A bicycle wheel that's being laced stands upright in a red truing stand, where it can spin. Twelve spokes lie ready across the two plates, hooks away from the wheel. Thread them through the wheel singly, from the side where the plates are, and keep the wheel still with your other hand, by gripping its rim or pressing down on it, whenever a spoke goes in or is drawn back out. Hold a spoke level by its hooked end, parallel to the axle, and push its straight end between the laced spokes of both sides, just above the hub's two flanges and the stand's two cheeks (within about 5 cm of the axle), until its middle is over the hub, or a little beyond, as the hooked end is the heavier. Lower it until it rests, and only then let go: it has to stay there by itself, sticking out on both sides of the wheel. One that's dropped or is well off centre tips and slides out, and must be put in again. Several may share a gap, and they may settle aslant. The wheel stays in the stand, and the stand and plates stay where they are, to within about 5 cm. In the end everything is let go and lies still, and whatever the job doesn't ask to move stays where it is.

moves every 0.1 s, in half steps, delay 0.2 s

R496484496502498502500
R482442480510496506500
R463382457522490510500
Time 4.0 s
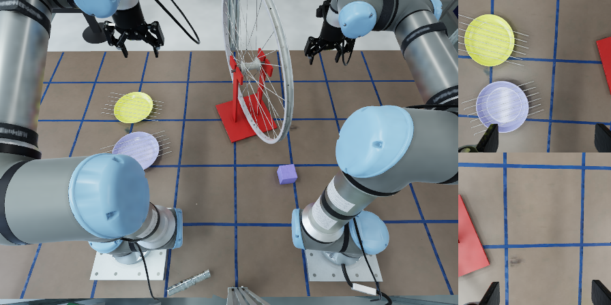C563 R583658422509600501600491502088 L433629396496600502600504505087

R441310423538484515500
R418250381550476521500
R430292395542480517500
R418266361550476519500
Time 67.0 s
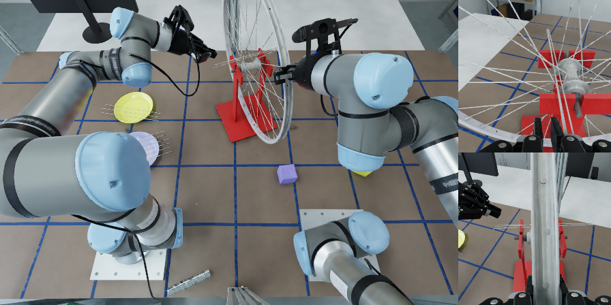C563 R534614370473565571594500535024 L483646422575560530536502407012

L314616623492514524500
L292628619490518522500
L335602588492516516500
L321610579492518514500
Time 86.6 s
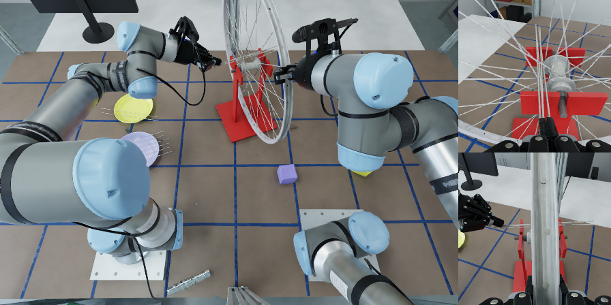C563 R534614370473565571594500535024 L490649414577557531537500407009

L500454498
L500448500
L500458500
L500468500
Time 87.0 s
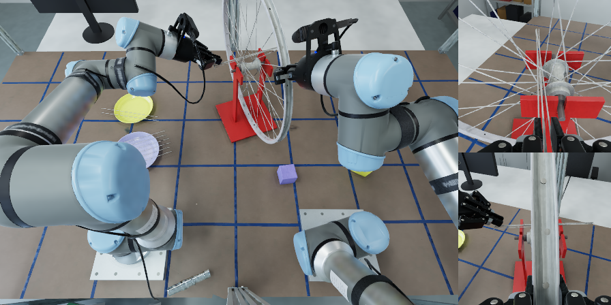C563 R534614370473565571594500535024 L490644414577557530537500407013

L500480500
L500486500
L500492500
hold
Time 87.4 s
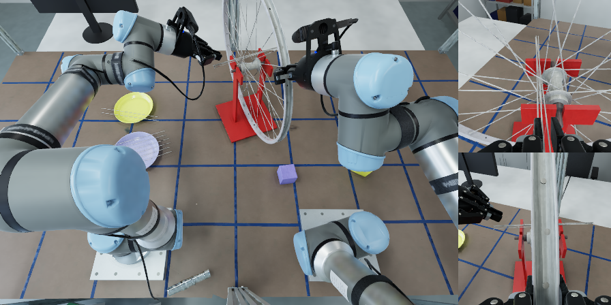C563 R534614370473565571594500535024 L490641414577556530537500407013

hold
hold
hold
hold
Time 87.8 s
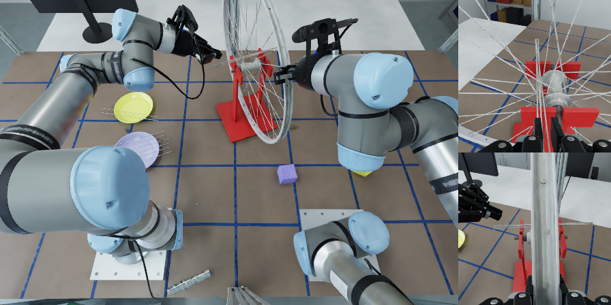C563 R534614370473565571594500535024 L490640414577556531537500407013

L500504500
L500504500
L500504500
hold
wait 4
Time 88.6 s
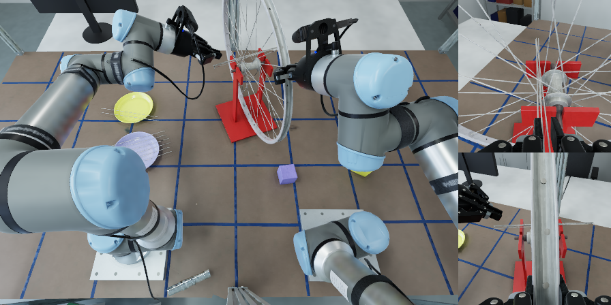C563 R534614370473565571594500535024 L490641414577556531537500407013

hold
L496502504
L484510514500502504500
L467520535500502508500
L441534557500502512500
L415552579498504516500
L387568598498506518500
L360586610496508520500
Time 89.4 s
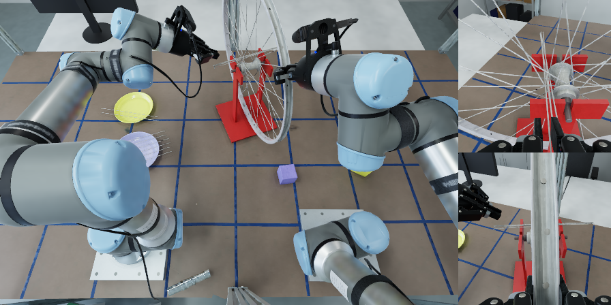C563 R534614370473565571594500535024 L484645420575560530536501407013

L334602616494512522500
L308618619492514522500
L345594590494512518500
L329602583494514516500
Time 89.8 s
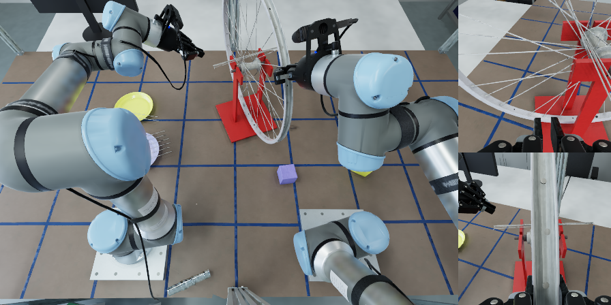C563 R534614370473565571594500535024 L468655432571566526533502406013

L311612575492518514500
L281630571490522514500
L321606553492520510500
L305614541492522506500
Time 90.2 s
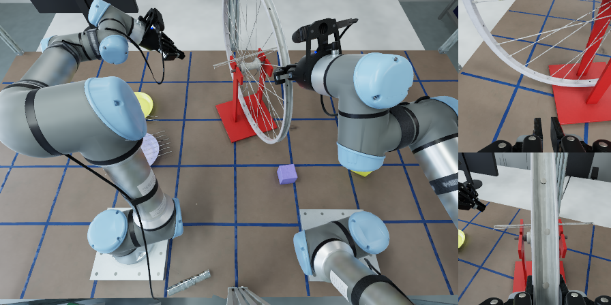C563 R534614370473565571594500535024 L447669443567572519526501404013

L290622527490526502500
L266634513490530498500
L312608505492524498500
L304612491494526494500
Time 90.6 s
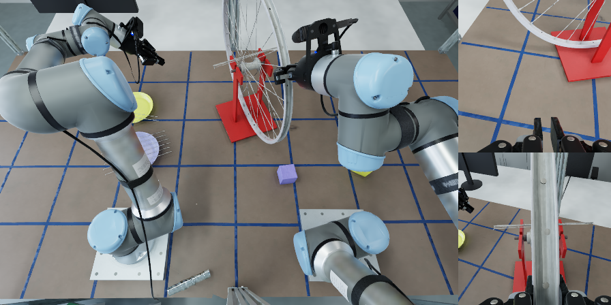C563 R534614370473565571594500535024 L422683448567574510517498401013

L302614475494528490500
L287620459496530484500
L281624443496532478500
L287620431500530474500
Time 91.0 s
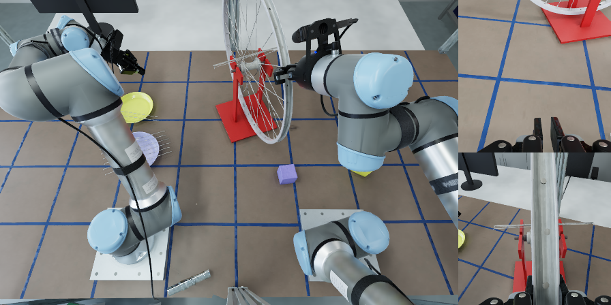C563 R534614370473565571594500535024 L395699445570572498503494400013

L301612421502528470500
L321600417504526470500
L341588416506524470500
L365574420506520472500
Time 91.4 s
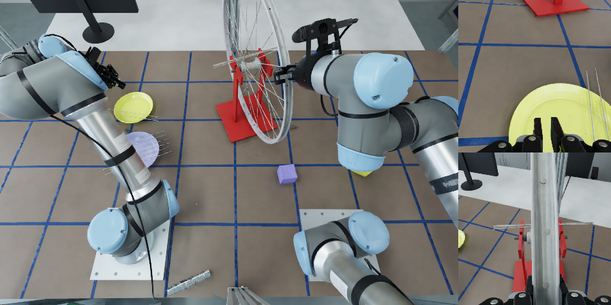C563 R534614370473565571594500535024 L370713437577563489490494401013

L387562428508516474500
L411548441506512478500
L437534457506508484500
L460520473504506490500
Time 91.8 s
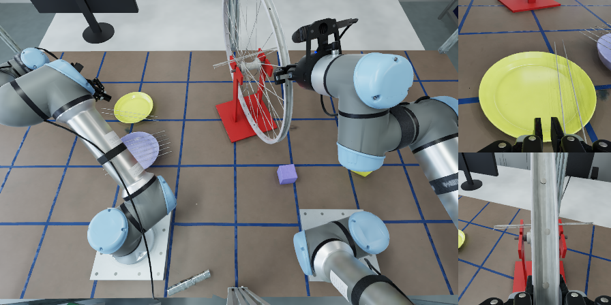C563 R534614370473565571594500535024 L356721428582555484483498402013

L478512484502502494500
L488506492
L494502496
L496500498
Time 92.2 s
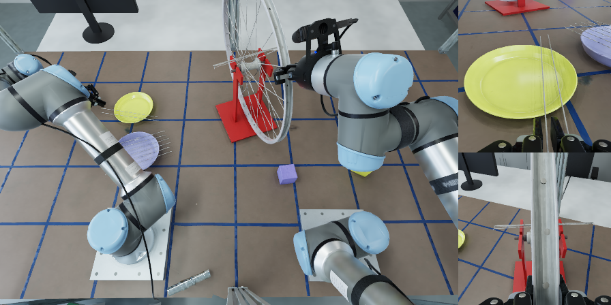C563 R534614370473565571594500535024 L353723425584552484481500402013

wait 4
L500510502
L500530500
L500540500
L500536500
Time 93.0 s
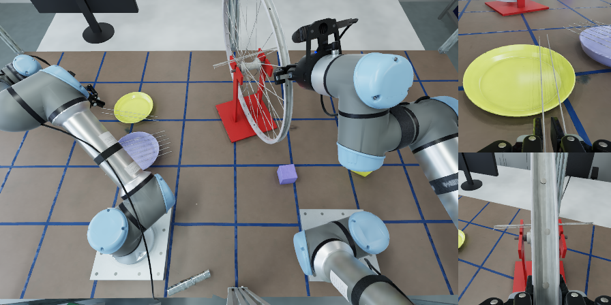C563 R534614370473565571594500535024 L352724425584552484481500402013

L502526500
L502516500
L502508500
L502506500
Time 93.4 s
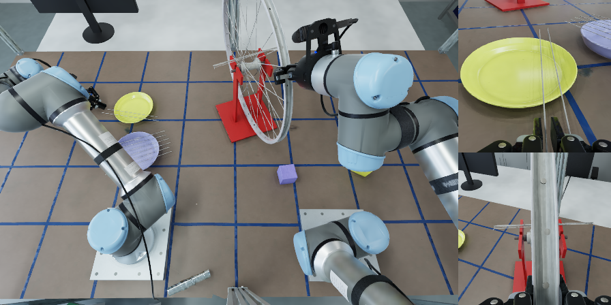C563 R534614370473565571594500535024 L352728425584552484481500402013

L502504500
hold
hold
hold
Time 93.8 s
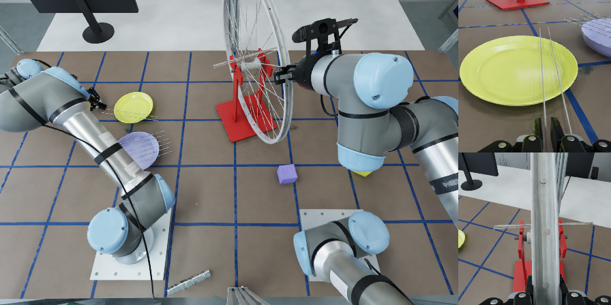C563 R534614370473565571594500535024 L352728425584552484481500402013

L502500500500500500487
L502498498500500500487
L500498500500500500487
hold
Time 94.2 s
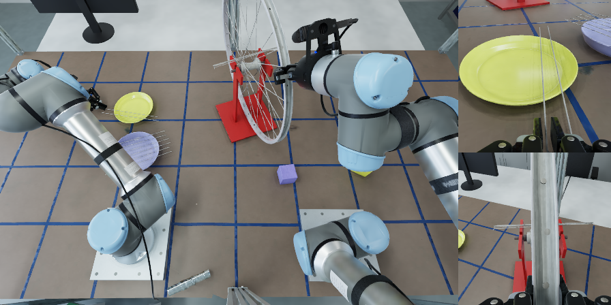C563 R534614370473565571594500535024 L352729425584552484481500402009

L500496500500500500495
hold
hold
L502488500
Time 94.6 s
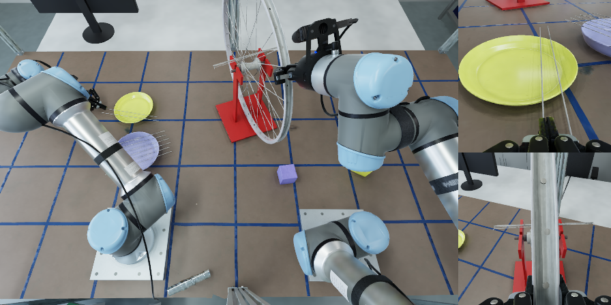C563 R534614370473565571594500535024 L352728425584552484481500402004

L508464502500496502496
L522428500500492504496
L538384497500486506496
L560342491500480506496
L582304483500474508496
L606276470498468508496
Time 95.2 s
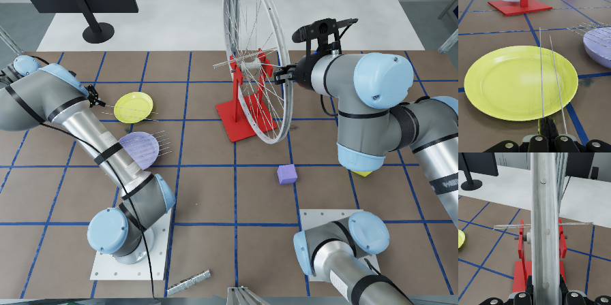C563 R534614370473565571594500535024 L355718425584553487485499401004

L588322473498474506496
L605314458498472506496
L625308446500468504496
L651296428500464504496
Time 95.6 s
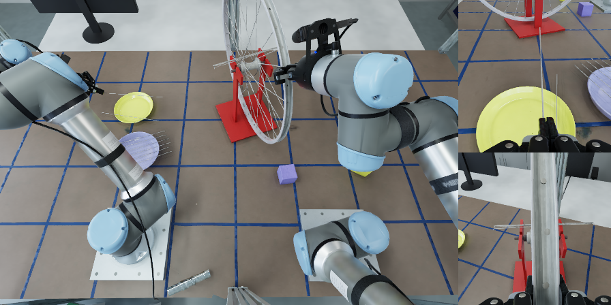C563 R534614370473565571594500535024 L366694422583556497497499400004

L625338438500472502496
L641344426502470502496
L653354416502470500496
L671358401502466500496
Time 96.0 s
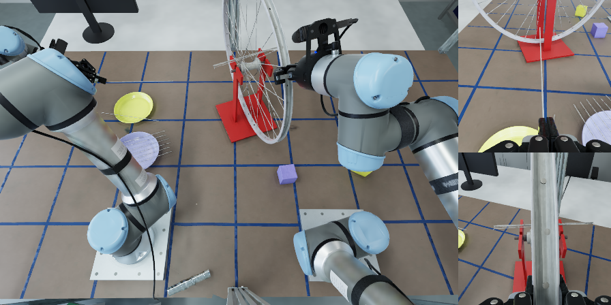C563 R534614370473565571594500535024 L384669413582557509512499401004

L680370391502466498495
L678390389502466496495
L666414396502470496495
L645438406502474496495
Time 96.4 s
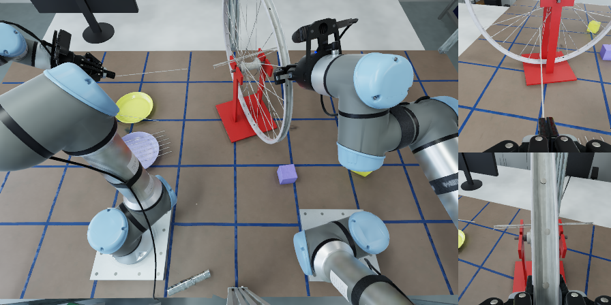C563 R534614370473565571594500535024 L402654403580557519524499403004

L619458424502478496495
L585476443502484496496
L555488463502490498495
L530494480
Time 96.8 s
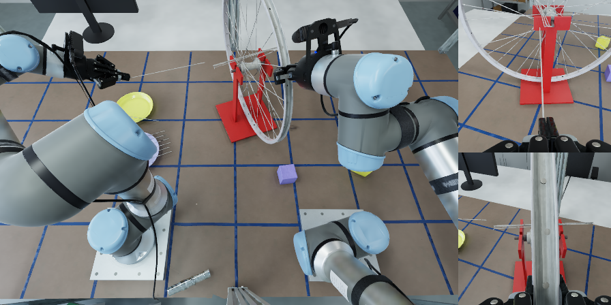C563 R534614370473565571594500535024 L419646392579555528534500406004

L514498490
L506500496
hold
hold
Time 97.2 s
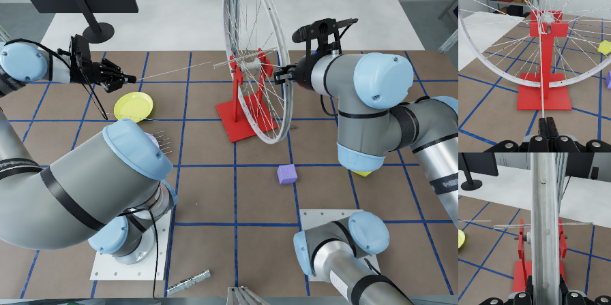C563 R534614370473565571594500535024 L423645390578555530536500407004

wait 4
L510502504
L522502508
L534500511
L542500513
L546500515
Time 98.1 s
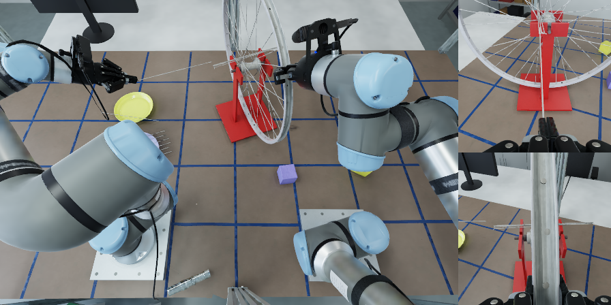C563 R534614370473565571594500535024 L424645390578555531536500407004

L548500515
L548500515500498500495
L544500513
L544500513
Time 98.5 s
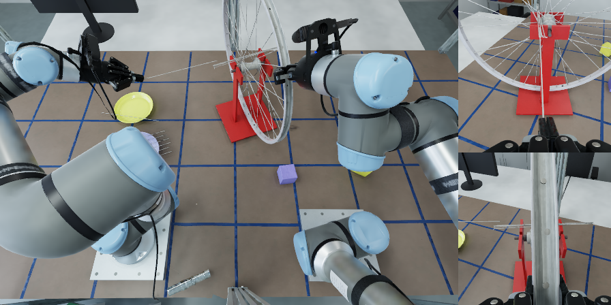C563 R534614370473565571594500535024 L430646392578555531537500407004

L544500513
L544500515
L546500517
L546502517
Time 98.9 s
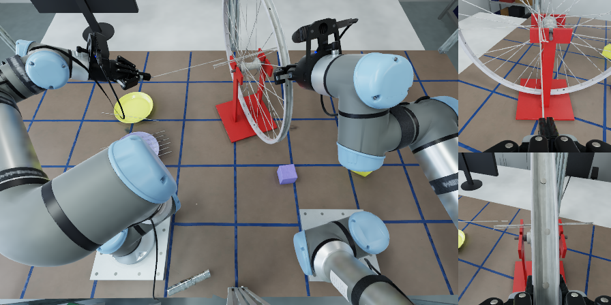C563 R534614370473565571594500535024 L435646394578555531537500407004

L546502517
L548502517
L542502515
L544502515
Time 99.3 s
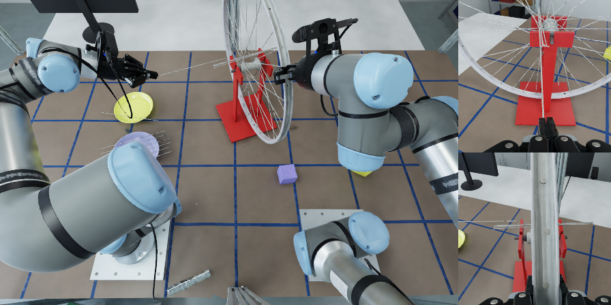C563 R534614370473565571594500535024 L440646396578555531537500407004

L544502515
L544500517
L546500517
L546500517
